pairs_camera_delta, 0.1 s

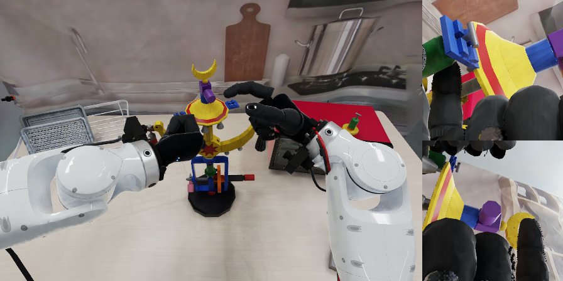R 46 -57 408, -84 -13 -53, 40 52 -76, 52, tips -23 -121 197, -14 -193 196, -4 -127 90, 6 -125 86, 10 -127 69. L -65 -32 526, -23 -47 85, 97 -22 14, 13, tips -17 146 187, -15 162 177, -11 134 94, -1 132 80, 10 126 67. Camera 697, -3 -69 -72

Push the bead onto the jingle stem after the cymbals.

R: position x=+0 y=+0 z=+0 grip=+2 thumb thumb_x=+0 thumb_y=+0 thumb_z=+0 index index_x=+0 index_y=+0 index_z=+0 middle middle_x=+0 middle_y=+0 middle_z=+0 ring ring_x=+0 ring_y=+0 ring_z=+0 | L: position x=+2 y=+3 z=+2 rotation rx=-0.2 ry=-0.2 rz=+0.0 grip=-13 thumb thumb_x=-1 thumb_y=+1 thumb_z=+0 index index_x=+0 index_y=+0 index_z=+0 ring ring_x=+0 ring_y=+0 ring_z=+0
